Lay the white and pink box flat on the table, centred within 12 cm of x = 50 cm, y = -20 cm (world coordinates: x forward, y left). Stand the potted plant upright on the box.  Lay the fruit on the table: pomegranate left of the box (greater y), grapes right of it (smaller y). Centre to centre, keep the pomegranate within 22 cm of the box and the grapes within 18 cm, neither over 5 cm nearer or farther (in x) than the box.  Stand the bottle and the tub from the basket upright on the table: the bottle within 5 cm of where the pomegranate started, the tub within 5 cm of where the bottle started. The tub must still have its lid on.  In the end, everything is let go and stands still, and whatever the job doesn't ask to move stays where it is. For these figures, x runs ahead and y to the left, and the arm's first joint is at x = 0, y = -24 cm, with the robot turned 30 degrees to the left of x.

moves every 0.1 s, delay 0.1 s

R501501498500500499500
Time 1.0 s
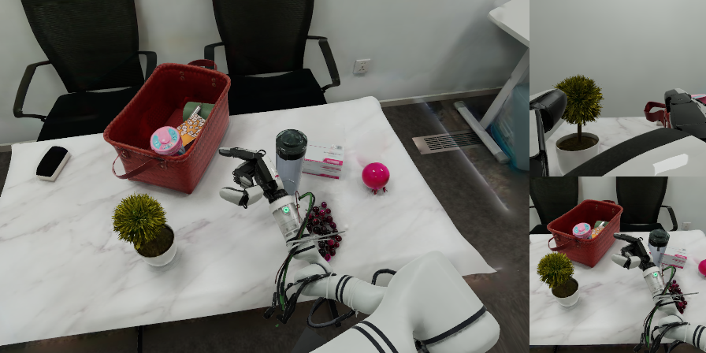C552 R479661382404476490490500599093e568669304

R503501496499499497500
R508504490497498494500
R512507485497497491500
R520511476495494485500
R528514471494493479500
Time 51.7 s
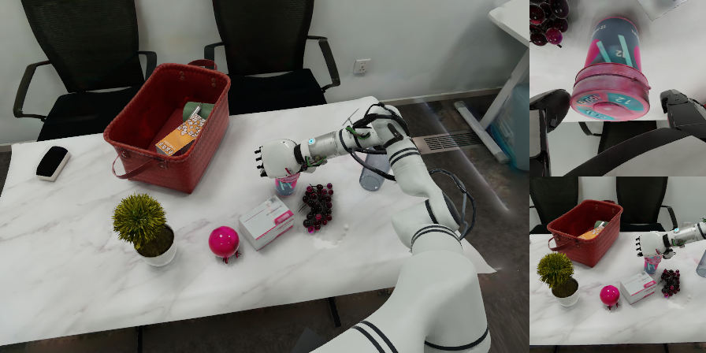C552 R515688409505577563400505502086e577640337

R501501499500500499505
hold
R502502500
R502502500
R502502500
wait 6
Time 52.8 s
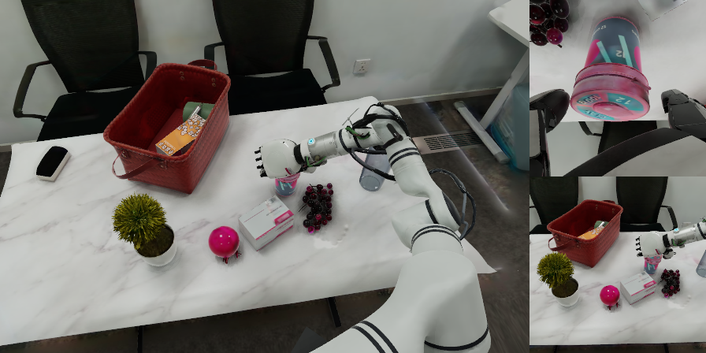C552 R515689409506577563400506502088e577639338

hold
R500494500
R500487500
R499478500
R500473501
R494470498494503502500
R489468495487506504500
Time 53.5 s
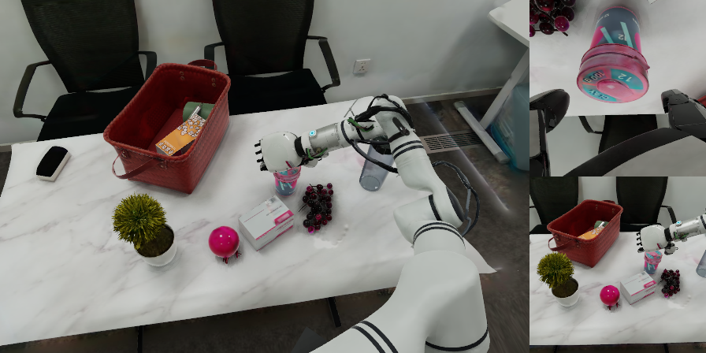C552 R515681408507579561400506504088e577637339

R473474488480509507500
R461483481474511509500
R454494477472511510500
R454499476471512511500
R454504474470512511500
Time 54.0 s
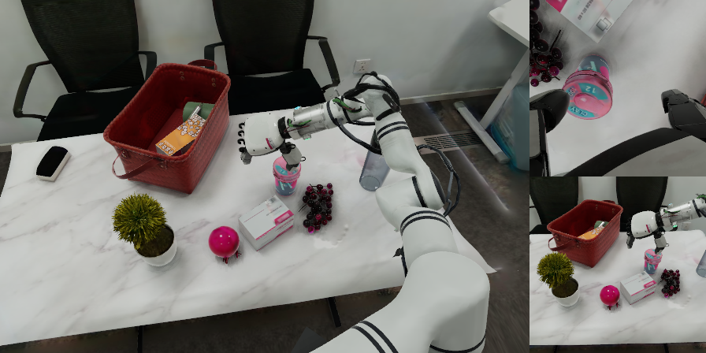C552 R502674399504598521403499522088e568632344

R455507473470511511500
R455509473470511512500
R455511472469512512500
R457515471469512512500
R457515470470513513500
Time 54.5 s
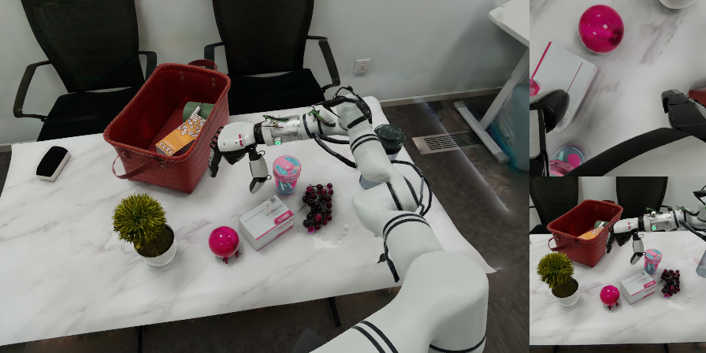C552 R480676387482594469410497544088e558637343

R456516469470513513500
R456518468471513513500
R454515469473513513500
R453513469475512512500
R461509474482508509500
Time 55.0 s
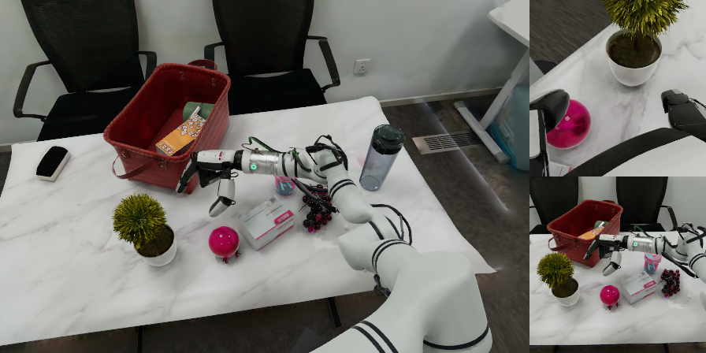C552 R459680374451562438424505565088e553652333

R469505480488505506500
R483500491494503504500
R493500496498501502500
hold
hold
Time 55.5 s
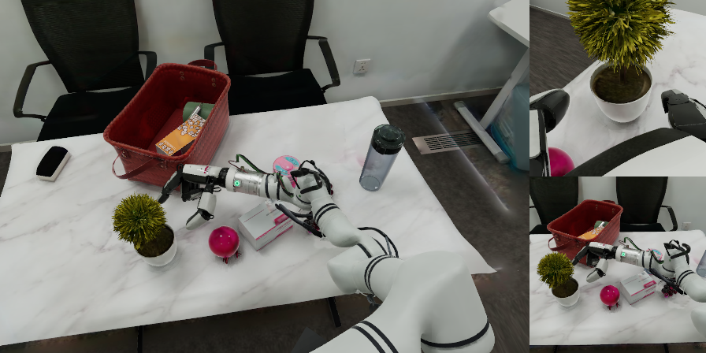C552 R449682369443549434427508568088e548659325

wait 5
R493502494500500500494
R487504487500500500494
R478508476
R473510469
R474510470
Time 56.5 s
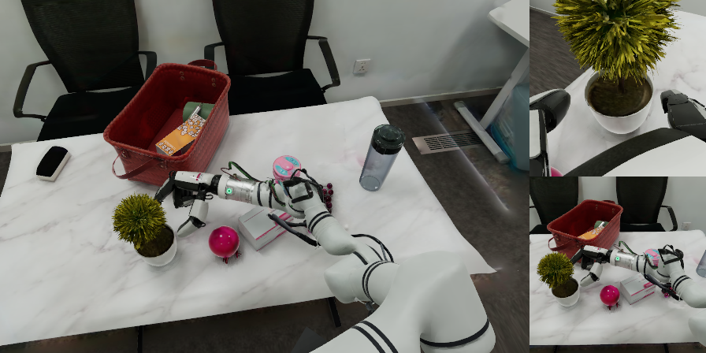C552 R443684363443549434428508569086e546661321

R478507474
R484505483
R488503487
R494502494
R498501497
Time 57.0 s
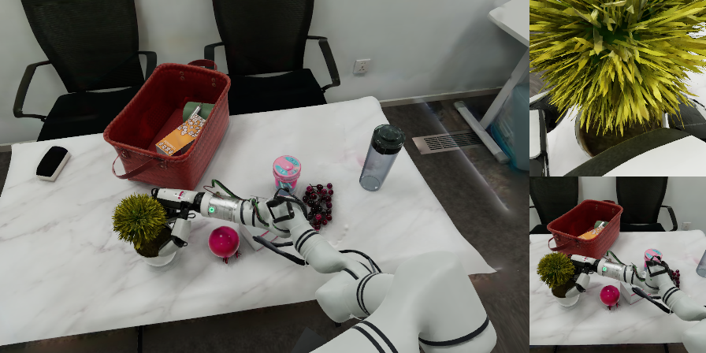C552 R435687354443548434428508569086e542664315

hold
hold
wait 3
R500501499500499500460
R500501499500499500460
R500501499500500499460
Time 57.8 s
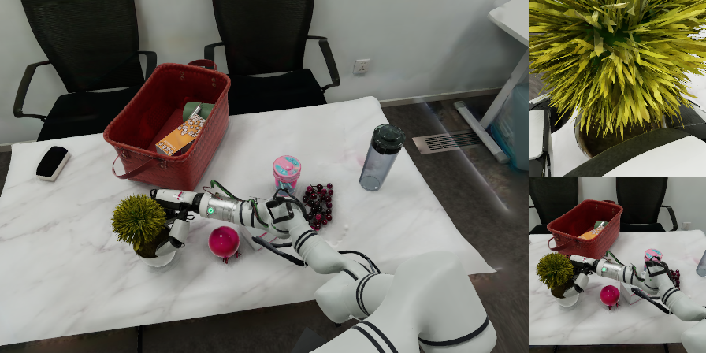C552 R435687354443548434427508568067e542664315

R500501500500500499460
R500500500500500500460
R501500501500500500467
R501500501500500500482
hold
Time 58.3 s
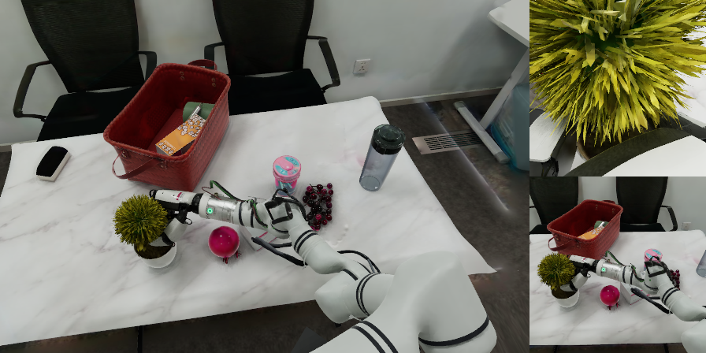C552 R434687353443548433427509568007e542664315

hold
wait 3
R500497501
R500494501
R500490501
R500486501
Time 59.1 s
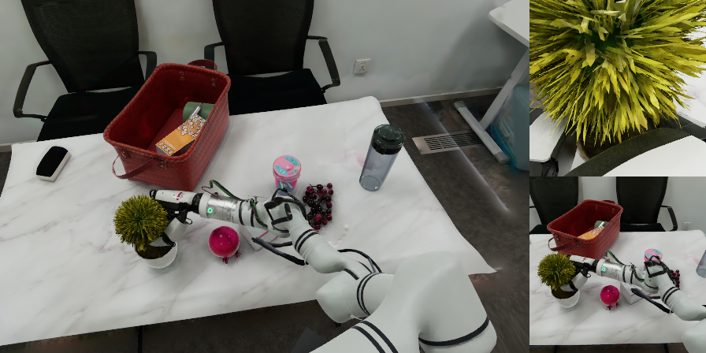C552 R435687353444548433427510568007e543664315

R500482501
R500478502
R499474503
R499473503
R500480503
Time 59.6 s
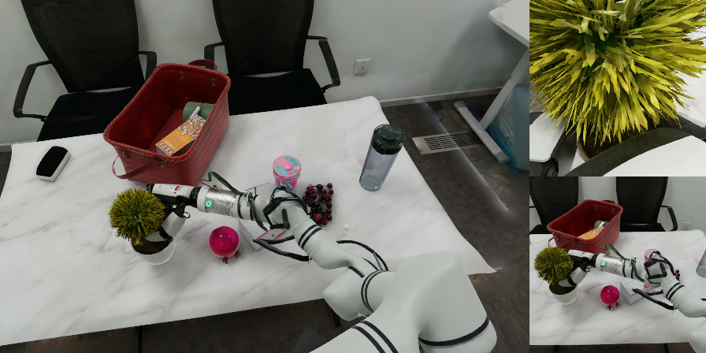C552 R435679353444548432427511568007e546664317

R500489503
R499495502
R499496501
R499496501
R499496500
R499495500
R499495500
R499496501
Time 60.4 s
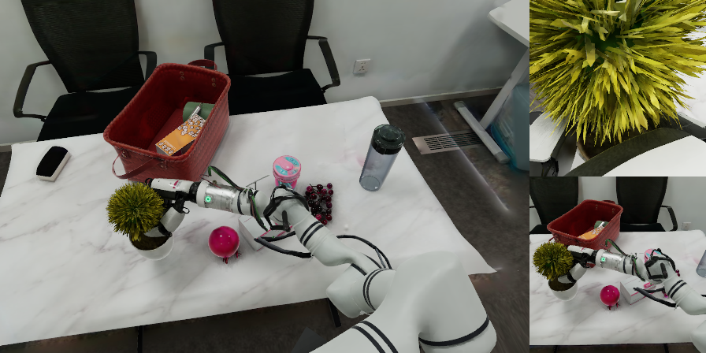C552 R435676353444549433427509568007e548663318

R499496500
R499496500
R499496500
R499497500
R499496500
R506492504
R513487507
R529480514501502501496
R541475519501503501496
R554475523502506500496
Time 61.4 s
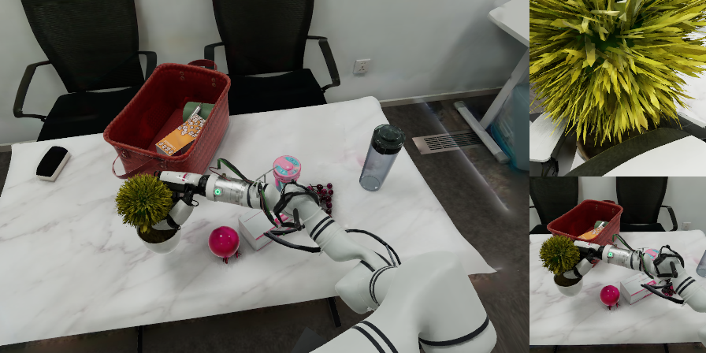C552 R442671357442547433428509569007e554663319

R561477522502507499496
R566483519502508499496
R568487517501510499496
R569496513501512498496
R569500511501513498496
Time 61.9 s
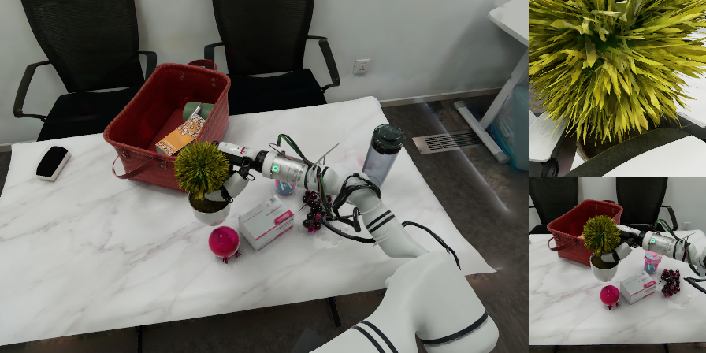C552 R473659368432547444440507579007e577660316

R567510508499514497496
R565519506498515497496
R541528500498510498496
R517532496497505499496
R502523494497502501496
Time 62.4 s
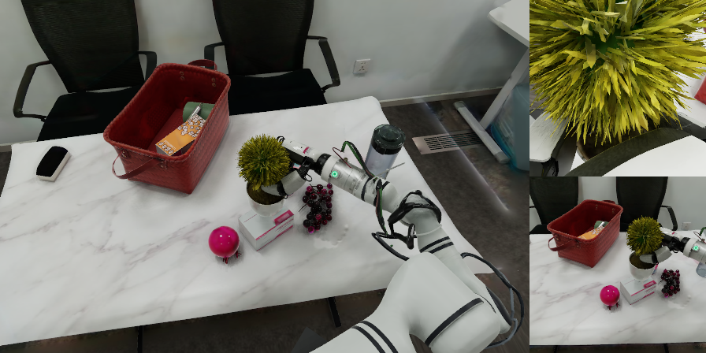C552 R501664374423550461459507591007e592658300

R501511499498502502496
R499505499
R499503500
R499501500
R499501500
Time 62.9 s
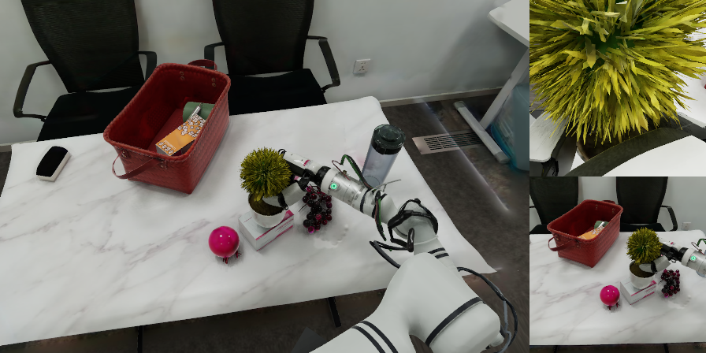C552 R502671373422549461460510591007e590661296

R499501500
R498501500
hold
hold
hold
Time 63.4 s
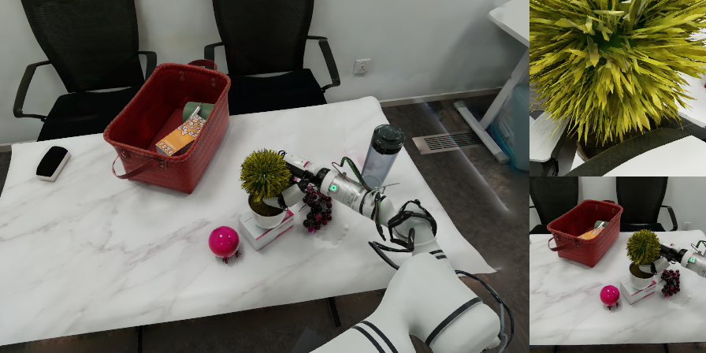C552 R502672373422549462461509592007e589662295

hold
R499499500500500501540
R499499500500500501540
R500499500500500500540
R501500500500500500540
R501500500500500500540
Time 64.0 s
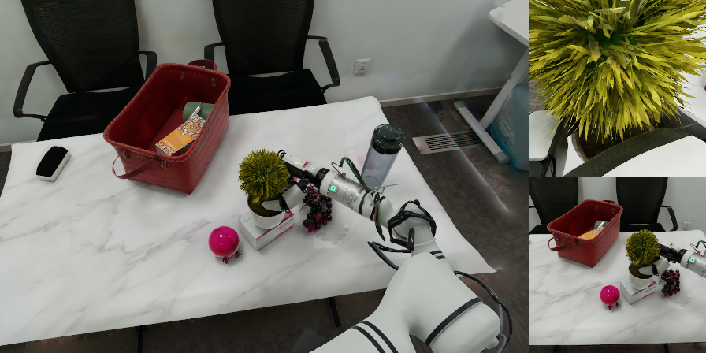C552 R501672373421548461460509591037e588662295

R500500500500500500540
R500499501500500500529
R500499501500500500519
R508498504500500500512
R516496507500500500508
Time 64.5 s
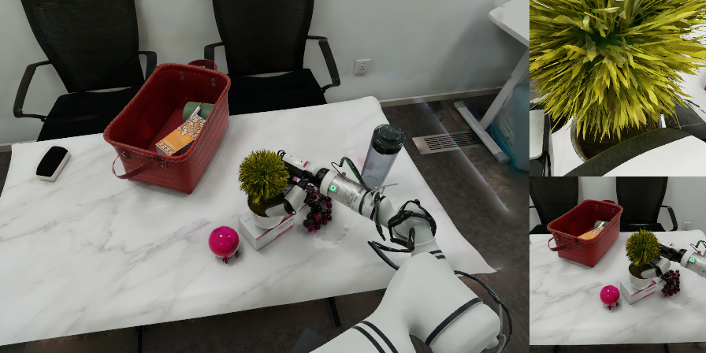C552 R501672373421548461460509591075e589662296

R523495511501500499506
R525494511501500499505
R530492513
R533492515
R532493515
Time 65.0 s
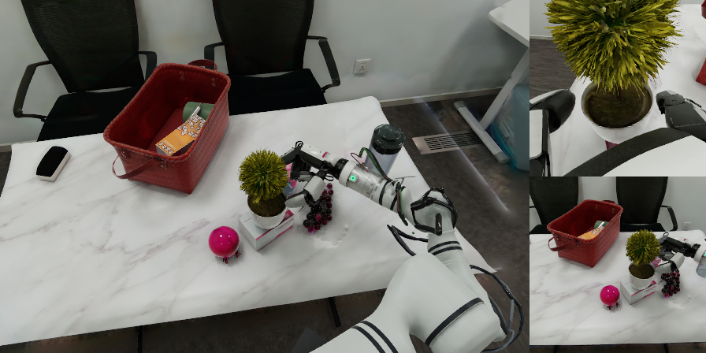C552 R513668378421548461460508591079e592659299

R529493513
R517496508
R507499504
hold
hold
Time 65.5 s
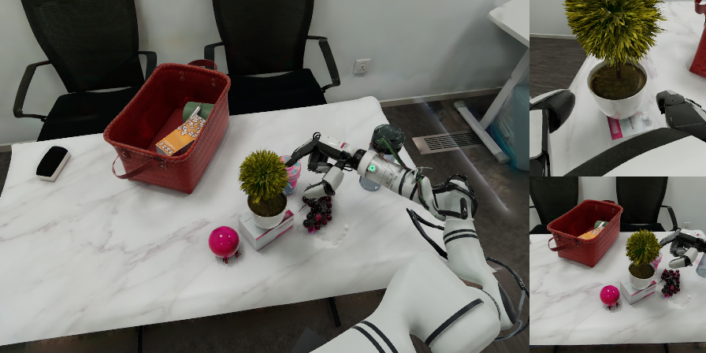C552 R522666382421548461460508591079e594656303

hold
hold
hold
hold
hold
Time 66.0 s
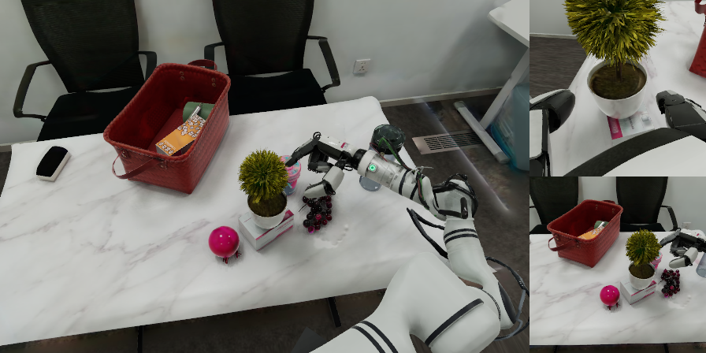C552 R522666382421548461460508591079e595656303

hold
hold
hold
hold
hold
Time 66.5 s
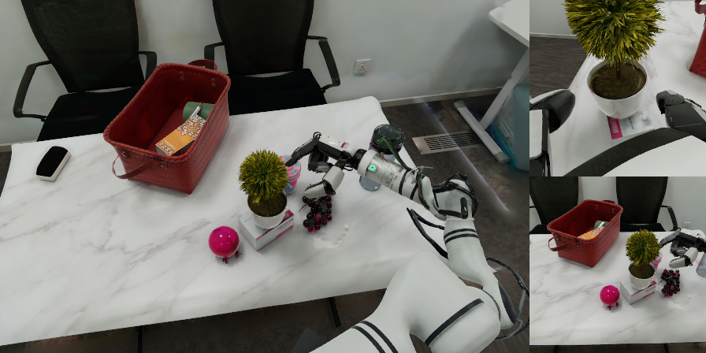C552 R522666382421548461460508591079e595656303

hold
hold
hold
hold
hold
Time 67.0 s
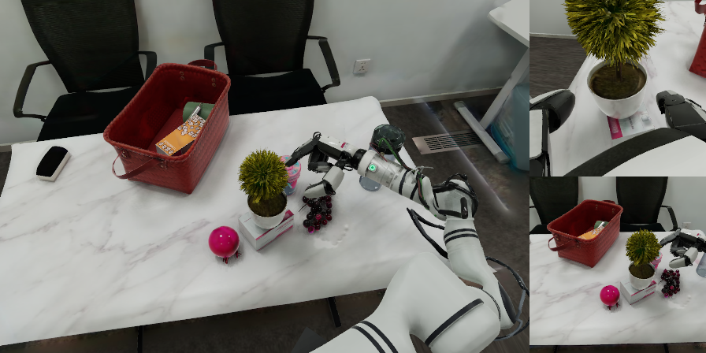C552 R522666382421548461460508591079e595656303

done
